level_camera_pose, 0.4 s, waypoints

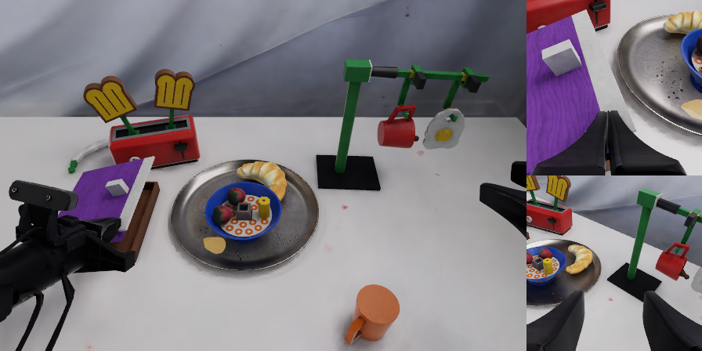R 242 250 250, -48 32 81, 84 -10 53, 41. L -226 403 326, 26 50 83, 95 0 -30, 0. Camera 497, -1 68 73, 100 1 0
R561562313452532581584490553041 L443601331526550583595500470000

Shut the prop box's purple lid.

R561562313452532581584490553042 L448610332530557577593500464000
